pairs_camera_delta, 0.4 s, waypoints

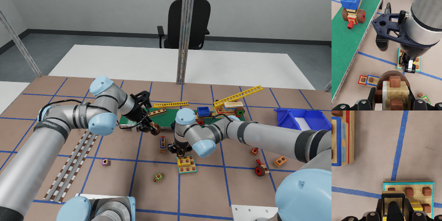R 77 226 901, 0 67 74, 99 -8 7, 31. L -64 71 781, 51 51 69, 24 69 -69, 43. Camera 897, 1 -67 -74

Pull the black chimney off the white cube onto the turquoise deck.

R: position x=+0 y=+6 z=+7 rotation rx=+0.1 ry=-0.1 rz=+0.0 grip=-31 | L: position x=+0 y=+0 z=+0 rotation rx=+0.0 ry=+0.0 rz=+0.0 grip=-40
